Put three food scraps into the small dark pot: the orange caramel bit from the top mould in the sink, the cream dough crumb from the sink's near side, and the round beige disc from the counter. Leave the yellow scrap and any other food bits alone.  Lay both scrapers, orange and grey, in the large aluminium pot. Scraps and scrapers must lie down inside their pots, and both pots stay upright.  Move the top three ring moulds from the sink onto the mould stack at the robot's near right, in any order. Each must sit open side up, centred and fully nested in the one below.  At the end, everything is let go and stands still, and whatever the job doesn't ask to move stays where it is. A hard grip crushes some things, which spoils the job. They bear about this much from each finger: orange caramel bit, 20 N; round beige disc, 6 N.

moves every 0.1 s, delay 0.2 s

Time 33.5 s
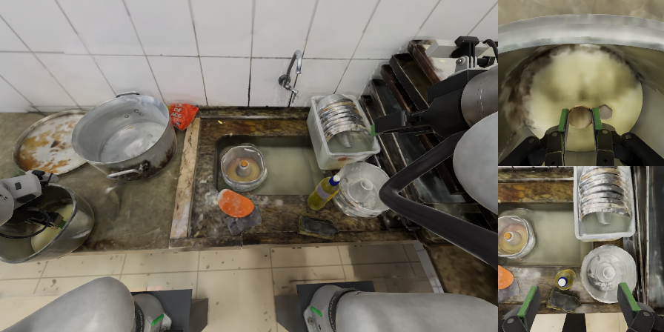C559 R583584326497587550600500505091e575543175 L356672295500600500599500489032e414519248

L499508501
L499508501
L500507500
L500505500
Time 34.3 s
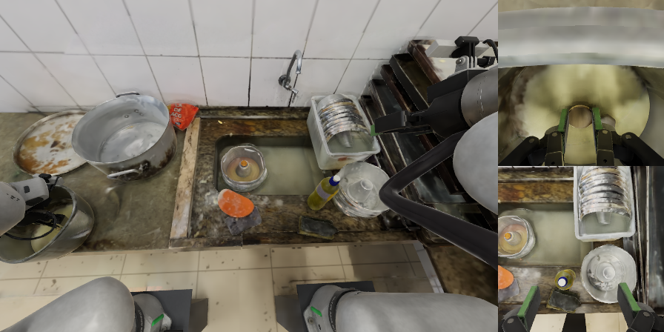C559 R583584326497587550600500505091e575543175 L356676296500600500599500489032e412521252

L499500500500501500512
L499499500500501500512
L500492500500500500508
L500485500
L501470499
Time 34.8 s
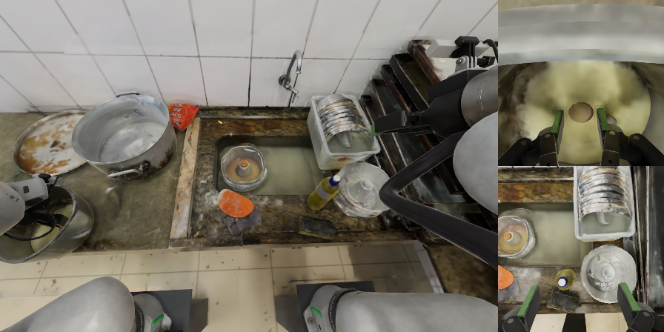C559 R583584326497587550600500505091e575543175 L356676296500600500599500488044e412521251

L501461498
L504450499
L507446500
L513446503500501499500
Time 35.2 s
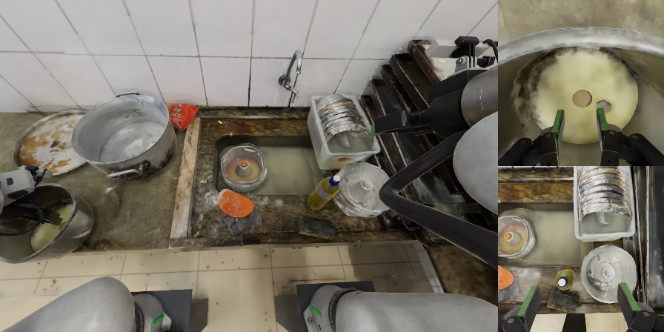C559 R583584326497587550600500505091e575543175 L356663296500600501599501488043e419518241

L519449506499502499500
L525452510499503500500
L528453512499503500500
L518473505
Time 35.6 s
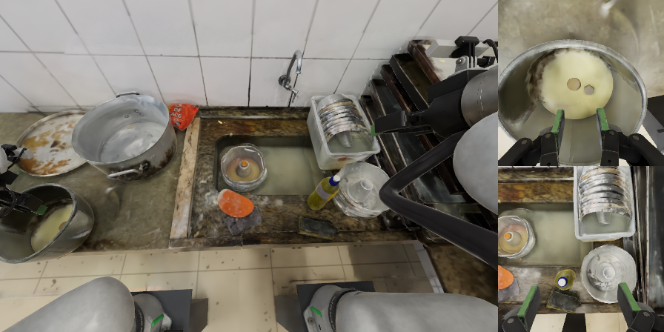C559 R583584326497587550600500505091e575543175 L362641299500600501599500486043e432516224

L505493500
L498505499
L499502500
hold
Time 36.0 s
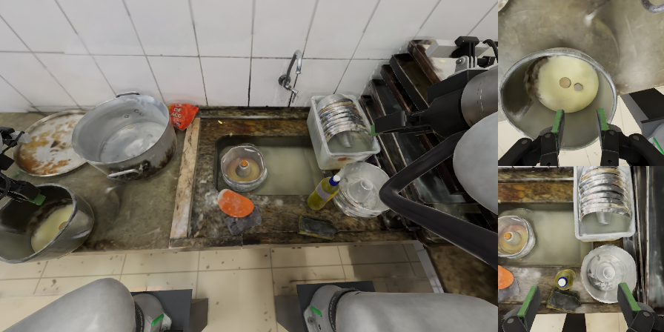C559 R583584326497587550600500505091e575543175 L368632301500600500599500484043e438517217

hold
hold
hold
hold
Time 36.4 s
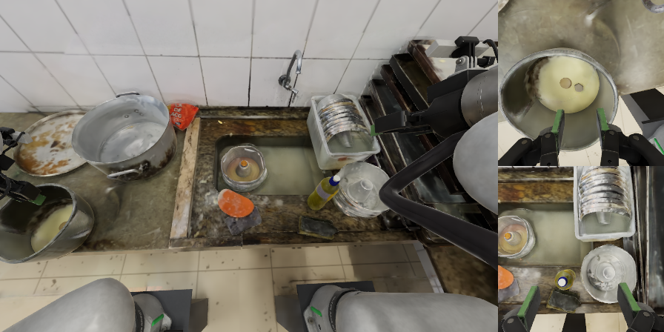C559 R583584326497587550600500505091e575543175 L367632301500600500599500484043e437517217

L511500505500501500490
L522500510500501500490
L531500514500500500493
L531500514
L531501514
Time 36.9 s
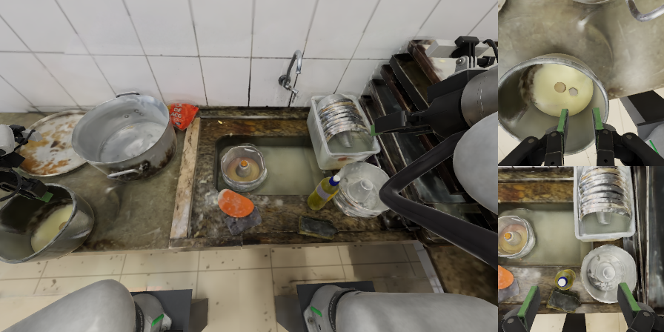C559 R583584326497587550600500505091e575543175 L374632304501600500599500483033e438517216

L531501514500501500500
L531502514
L530502514
L531503515
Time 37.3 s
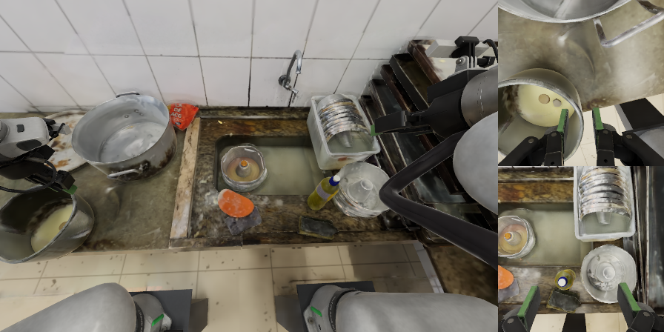C559 R583584326497587550600500505091e575543175 L387632309501600500598499482033e440517214

L531503515500500501500
L531504515
L530505515500501500500
L530506515
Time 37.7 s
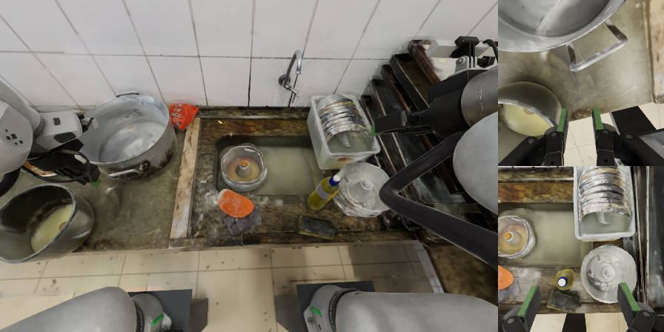C559 R583584326497587550600500505091e575543175 L400633315500600500598500481033e441517215

L530506516
L530506517
L530506516501501500500
L530507516
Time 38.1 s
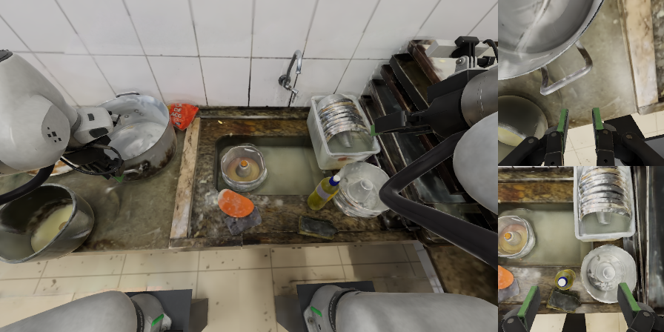C559 R583584326497587550600500505091e575543175 L413635321500600500598500480033e440517217

L530507515
L530508516
L530509517500500500500
L531510516
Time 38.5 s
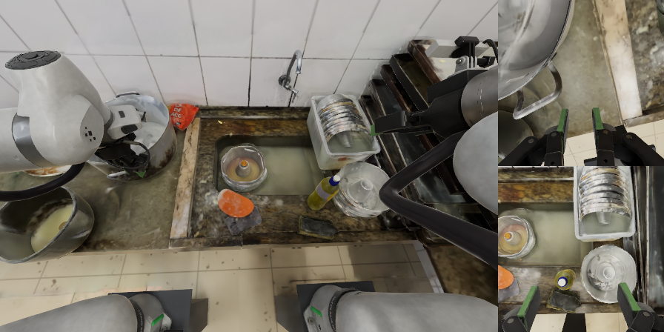C559 R583584326497587550600500505091e575543175 L426638326501600501598500479033e440516221

L530510516500501500500
L530510516
L530510516
L530510515
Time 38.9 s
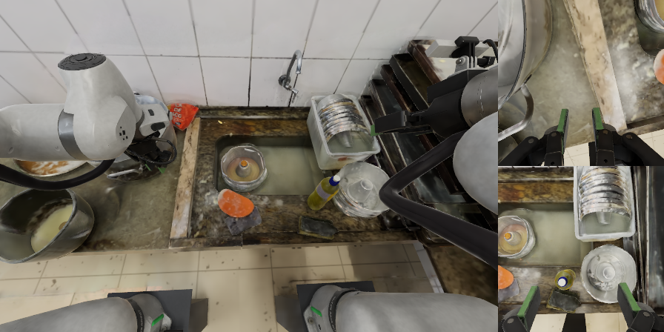C559 R583584326497587550600500505091e575543175 L439641332501600501597500478033e439516229

L530510516500501501500
L529510516
L530511516
L529511516
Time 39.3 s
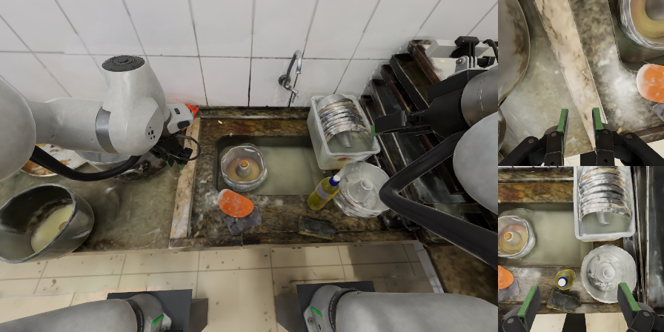C559 R583584326497587550600500505091e575543175 L452645338500600501597500477033e439516238

L530511516500501500500
L530511516
L530511516
L530510516
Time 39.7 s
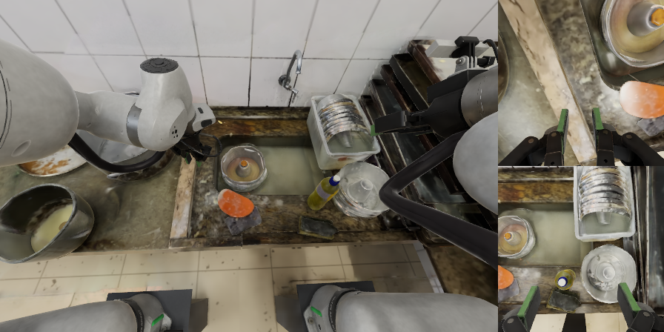C559 R583584326497587550600500505091e575543175 L464650343500600501597500476033e439518248

L530510516500501500500
L531510516
L531511515
L530511515
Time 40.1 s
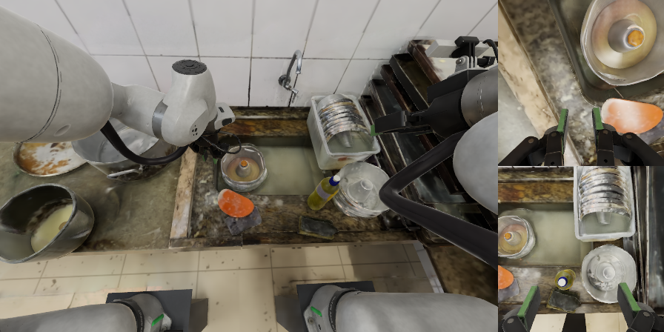C559 R583584326497587550600500505091e575543175 L477654349500600501597500475033e438521259

L530510515500501500500
L530510516
L530511516
L528515515
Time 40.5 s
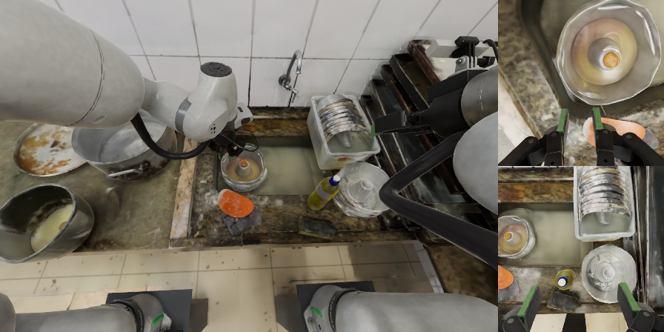C559 R583584326497587550600500505091e575543175 L489658354501600501596500474033e440526270

L524516513e513516521
L515512509500501501500e511511514
L510511507
L507512505
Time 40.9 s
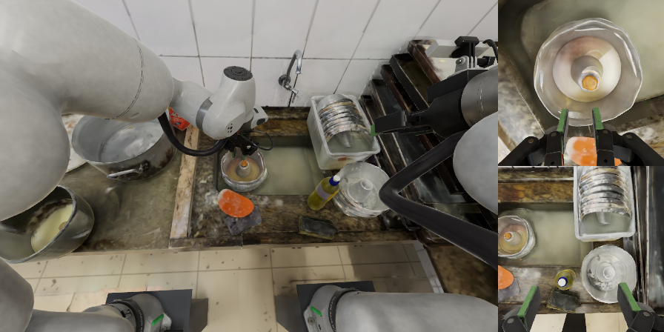C559 R583584326497587550600500505091e575543175 L500664359500600500596500473033e443532278

L507515505
L508511505
L505506504
L503506503
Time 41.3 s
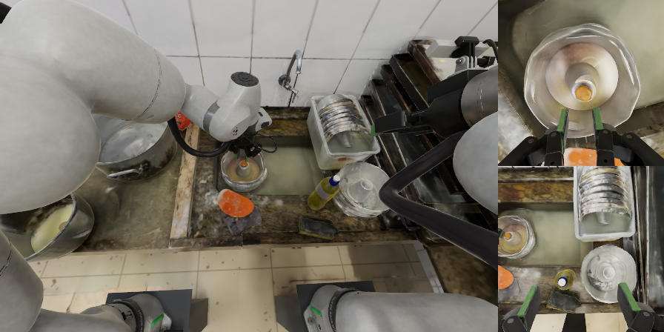C559 R583584326497587550600500505091e575543175 L503668361500600500596500472033e446535282

L502508502
L502509502
L501509502
L502508502
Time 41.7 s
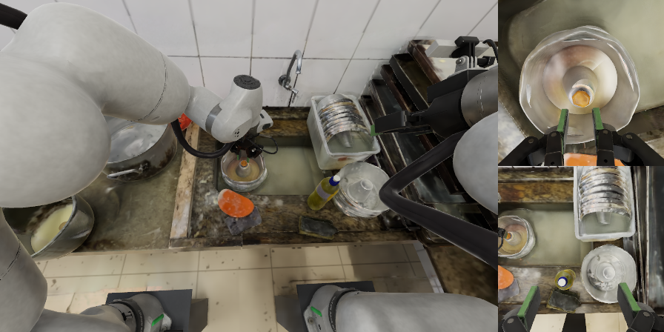C559 R583584326497587550600500505091e575543175 L504671361500600500596501472033e446537284

L502505502
L502502502
hold
hold
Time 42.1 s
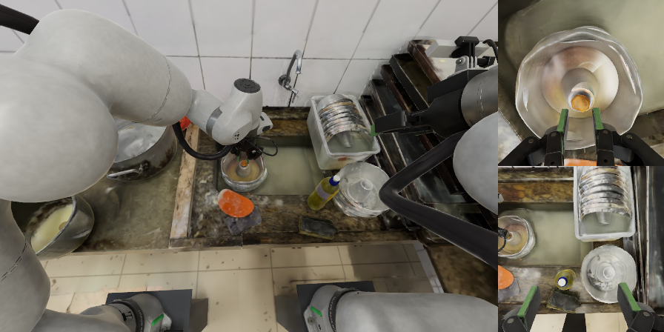C559 R583584326497587550600500505091e575543175 L504673361500600500596500472033e447538285

hold
L501506500
L500510500
L500511500499500499500
L500508501
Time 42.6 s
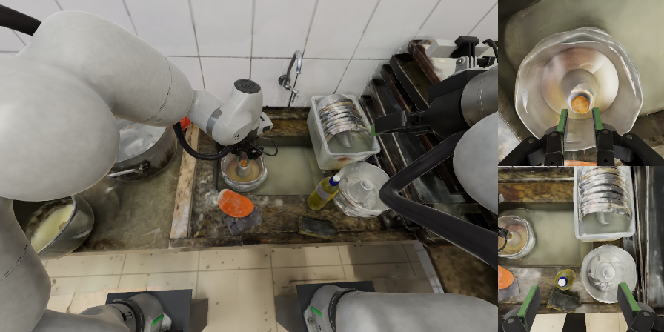C559 R583584326497587550600500505091e575543175 L504674361500600500596501473033e447539286

L500503501
L501504500
L501506500
L501508500
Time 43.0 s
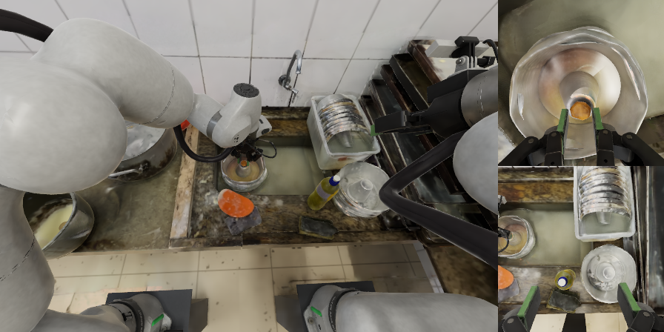C559 R583584326497587550600500505091e575543175 L504677361500600500596500473033e447541288

L500505501
hold
L500500501
L500501500500500500493
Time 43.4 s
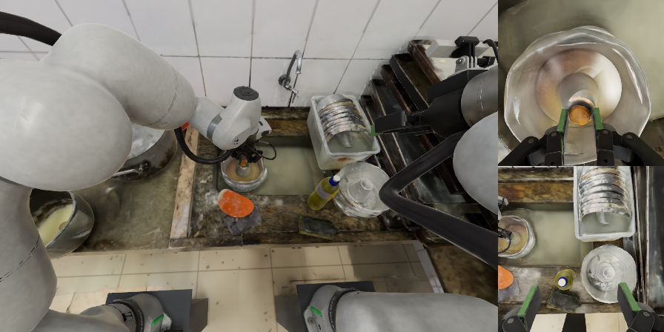C559 R583584326497587550600500505091e575543175 L505680361501600500596499473033e447542289

L500501500500500500493
hold
hold
hold
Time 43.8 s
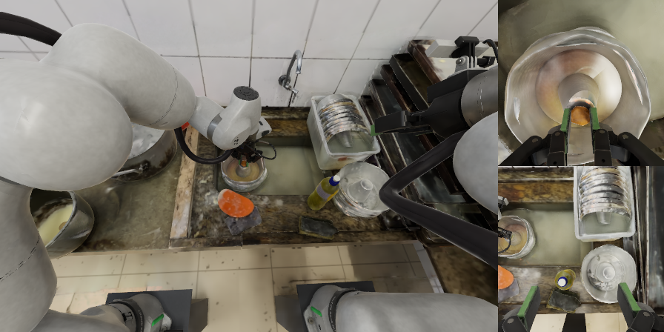C559 R583584326497587550600500505091e575543175 L505680362500600500596499473026e447542288

hold
L498489499
L496478498
L488469493
L482469488
L479474486
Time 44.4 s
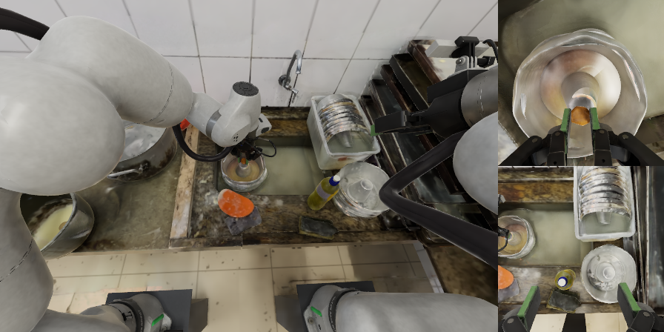C559 R583584326497587550600500505091e575543175 L503674362500600500596500473026e446539286

L480476485
L480476485
L479476486
L479476486
